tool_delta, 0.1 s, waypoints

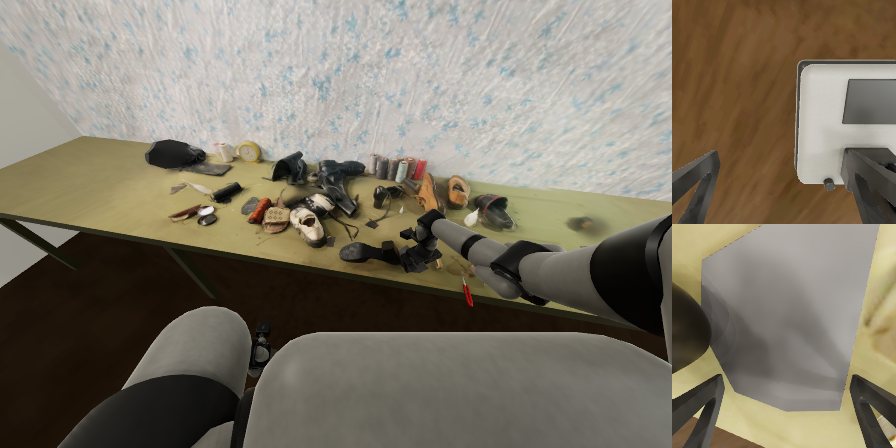R 306 681 450, 0 100 1, 90 0 43, 88. L -230 816 156, -1 100 9, 100 1 0, 89. Base. Camera 693, 0 71 70, 100 0 0

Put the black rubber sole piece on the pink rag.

R501500500500499499488 L499499500501500500499 B500500500
